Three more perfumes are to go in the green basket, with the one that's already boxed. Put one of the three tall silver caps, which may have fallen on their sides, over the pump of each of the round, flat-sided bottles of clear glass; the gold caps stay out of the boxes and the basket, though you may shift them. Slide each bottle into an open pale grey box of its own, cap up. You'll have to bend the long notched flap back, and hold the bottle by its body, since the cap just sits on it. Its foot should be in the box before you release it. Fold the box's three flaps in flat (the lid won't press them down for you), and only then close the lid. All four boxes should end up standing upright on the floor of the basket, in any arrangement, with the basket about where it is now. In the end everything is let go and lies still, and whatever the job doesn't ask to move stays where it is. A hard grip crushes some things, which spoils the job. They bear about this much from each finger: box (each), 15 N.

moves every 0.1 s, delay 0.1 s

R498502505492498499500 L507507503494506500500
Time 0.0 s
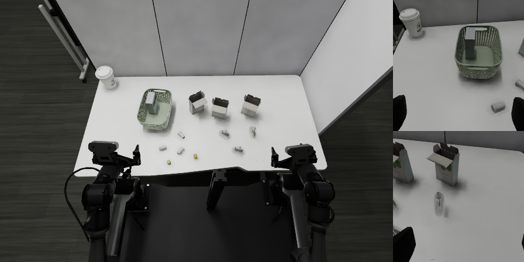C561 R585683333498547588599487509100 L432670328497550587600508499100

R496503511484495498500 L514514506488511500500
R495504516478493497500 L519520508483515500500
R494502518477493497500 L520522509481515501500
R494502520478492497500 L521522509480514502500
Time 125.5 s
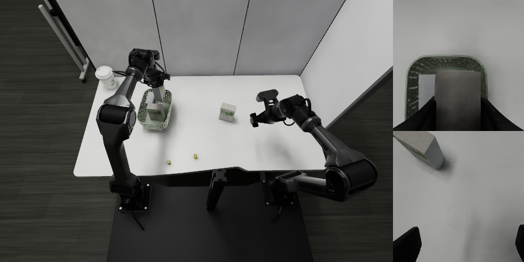C561 R568688367490591541596499526088 L453683413504594533599500488036

R509497487500494500500
R508497488500495500500
R507498488500496501500
R506498489499496501500
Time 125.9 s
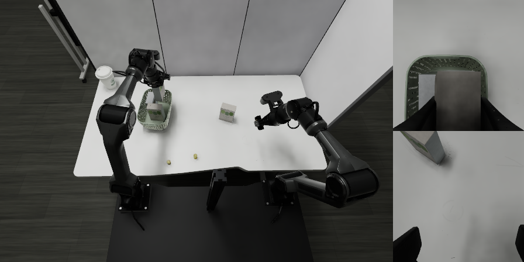C561 R571686365488590541595498532088 L453683413504594533599500488036

R506498489499496501500
R505498490499497501500
R502499492
R500500494
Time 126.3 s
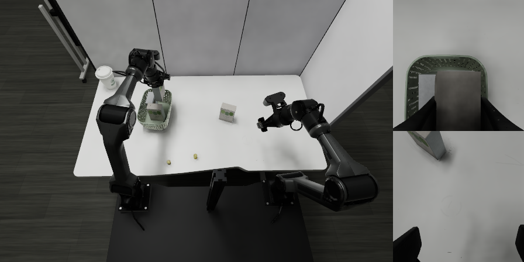C561 R573686363486590541593498536088 L453683413504594533599500488036

R500500495
R500500496
R500500496
R500500496
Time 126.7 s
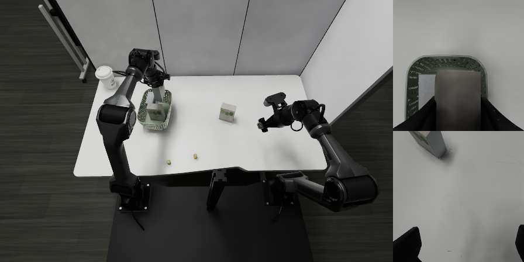C561 R573686362485590540593499536088 L453683413504594533599500488036

R500500498
hold
hold
hold
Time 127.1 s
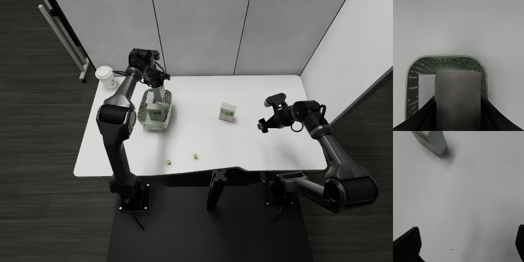C561 R573686361485590540593500536088 L453683413504594533599500488036

L500507500
L499514500501500500500
L499525499
L500532498
L500536498
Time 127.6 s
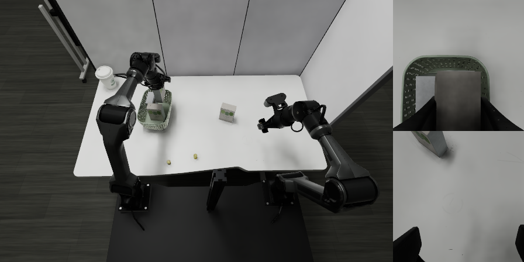C561 R573686361485590540593500536088 L453688414504594534599500488036

L500539498
L500541498
L501543497
L501539497
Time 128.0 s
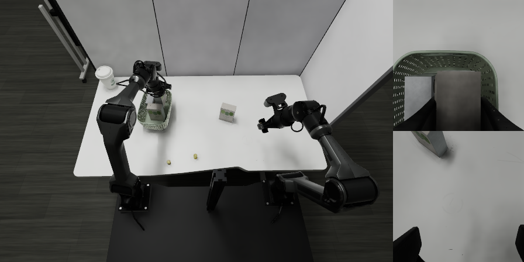C561 R573686361485590540593500536088 L452699413504593535599500489036

L501534497
L501527497
L501522497
L501515496
